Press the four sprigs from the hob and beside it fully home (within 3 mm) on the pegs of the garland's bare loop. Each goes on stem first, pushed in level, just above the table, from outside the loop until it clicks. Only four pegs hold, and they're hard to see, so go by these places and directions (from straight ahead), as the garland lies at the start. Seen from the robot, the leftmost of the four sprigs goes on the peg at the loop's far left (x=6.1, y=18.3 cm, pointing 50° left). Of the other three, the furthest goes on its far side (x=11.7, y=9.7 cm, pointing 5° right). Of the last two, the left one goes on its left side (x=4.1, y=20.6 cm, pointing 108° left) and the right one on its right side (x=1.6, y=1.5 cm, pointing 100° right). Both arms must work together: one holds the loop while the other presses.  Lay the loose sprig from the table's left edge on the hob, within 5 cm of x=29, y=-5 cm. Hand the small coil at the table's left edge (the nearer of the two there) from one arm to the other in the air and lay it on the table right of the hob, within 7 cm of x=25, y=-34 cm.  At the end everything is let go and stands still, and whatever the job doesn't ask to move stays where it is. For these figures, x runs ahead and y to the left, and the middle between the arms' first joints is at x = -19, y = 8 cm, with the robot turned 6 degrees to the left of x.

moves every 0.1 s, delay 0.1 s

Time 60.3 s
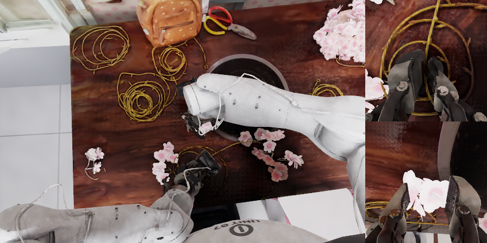C580 R520730290503600491593500536046e587640271 L514729256533577555570520431004e421649217

R500501493
R501501494
R502501493
R502501492
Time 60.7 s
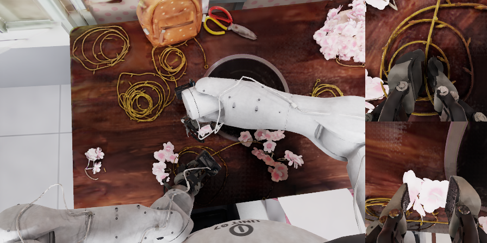C580 R520729288503600492593500537046e587640271 L514729256533577555570520431004e421649217

R501501493
R501501491
R501501491
R501501492e501497501
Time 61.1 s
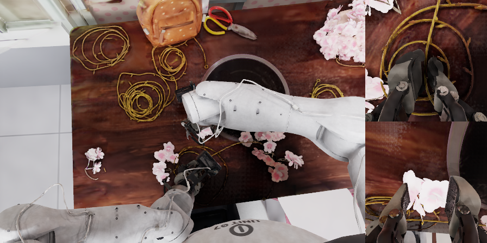C580 R520729286503600492593500537046e588640271 L514729256533577555570520431004e421649217

R501501492e501497501
R501500491
R501500490
R501500491
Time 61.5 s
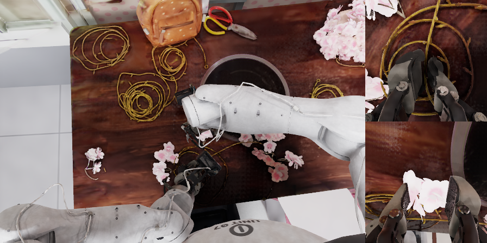C580 R520729284503600493593500537046e588640271 L514729256533577555570520431004e421649217

R500501491
R500501492
R500501492
R500501492
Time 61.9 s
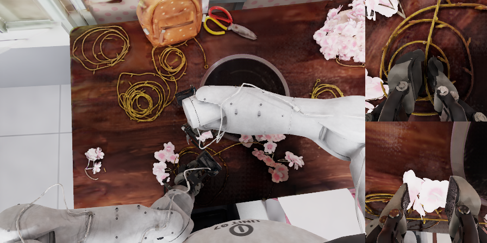C580 R520729283503600493593499537046e589640271 L514729256533577555569519431004e421649217

R500501492
R500501492
R500501492
R500501492
R500501492
R500501496498500500518
R500501499498500500518
R499501499498500500515
hold
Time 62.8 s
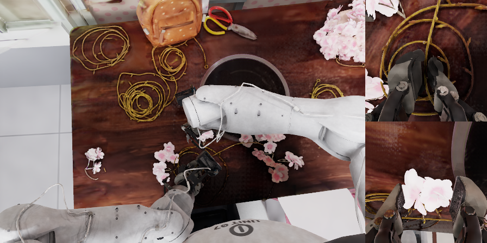C580 R520730283503600492593500537061e589639271 L514729256533577555569519431004e421649217

R500490498
R500479498
R506472505502503500500
R511471511504505500500
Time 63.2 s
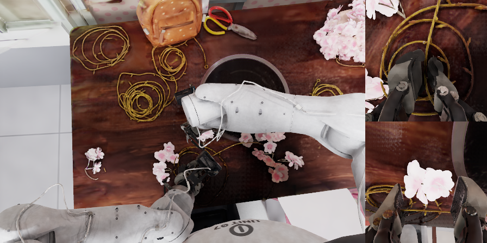C580 R520725283503600492593500536063e589636272 L514729256533577555569520431004e421649217

R525481522508512501500
R539491537515519500500e514425515
R555496547519525499500e523437508
R565496554522529499500e533454501
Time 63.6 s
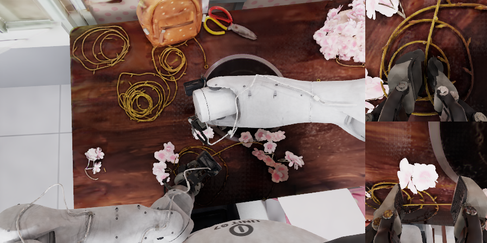C580 R525719289499600500597501524063e595621276 L514729256533577555570520431004e421649217

R568495555522529499500e539472496
R564496549520528499500e540490492
R545498532513519500500
R526500516507511500500
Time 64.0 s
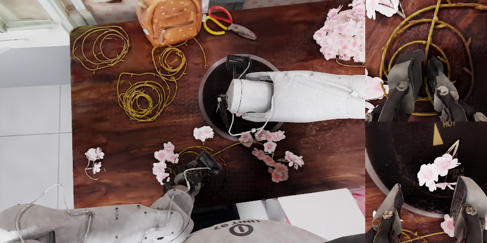C580 R547717309504596528599499488063e606612276 L514729256533577555570520431004e421649217

R510501504502505501500
R503501498e499496500
R500501497e496495501
hold
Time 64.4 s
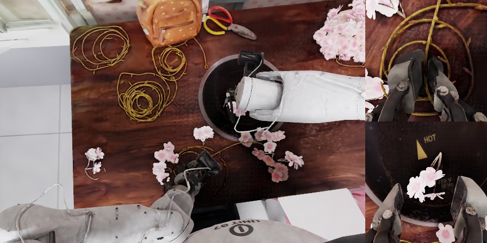C580 R551717312506595531598501481063e610612275 L514729256533577555570520431004e421649217

hold
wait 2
R500506499
R500511499
R501518499500501499500
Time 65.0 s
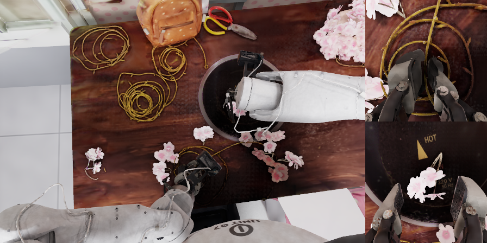C580 R551718312505595531598501481063e609612275 L514729256533577555570520431004e421649217

R501520500e483500505
R500516498500502500500e482494505
R503511502
R502510503
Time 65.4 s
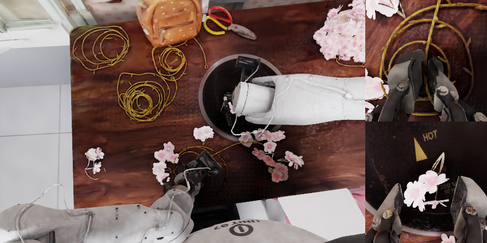C580 R551725311506595531598501479063e604613276 L514729256533577555570520431004e421649217

R501510500
R500510499e486494503
R501509500e483492504
R503506502500500498500
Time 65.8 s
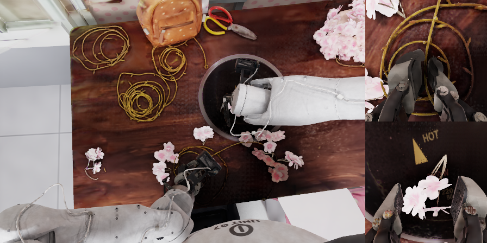C580 R551729311506595531598501479063e601613277 L514729256533577555570520431004e421649217

R502506501
R500506500
R501505499
R500502499e494496501
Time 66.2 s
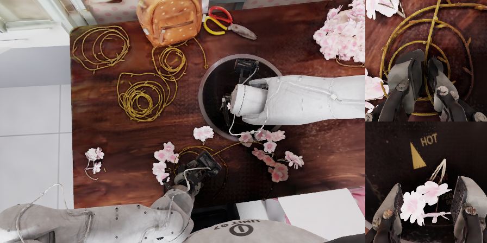C580 R551731311507595531598500478063e598613277 L514729256533577555570520431004e421649217

R500501499500501500460e495495501
R501499501501500500460
R501500501501500500460
R501500501500500500462
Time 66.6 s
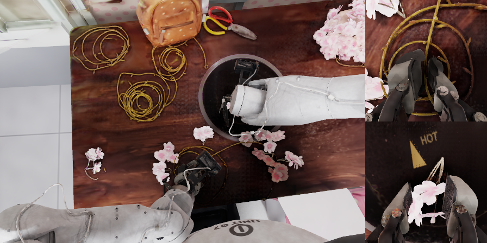C580 R551731311507595531598500478040e597612278 L514729256533577555570520431004e421649217

R501500501500500500462
R501500500500500500462
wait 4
R500489500
R500477500
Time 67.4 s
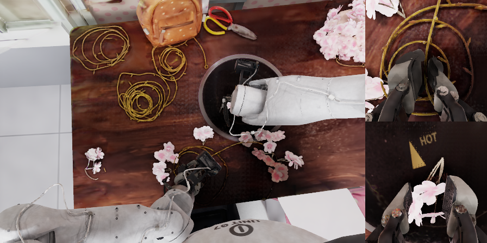C580 R552731311507595531598500478039e598611277 L514729256533577555570520431004e421649217

R499464501
R498457501
R499465492501492501490e505463496
R500476484501483501490e502464495
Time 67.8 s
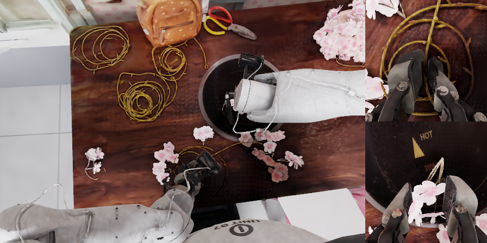C580 R552718310506595531598500480039e601602277 L514729256533577555570520431004e421649217

R504489472500475499490
R504496467500472499490
R506500463499471499490
R506500464499471499490
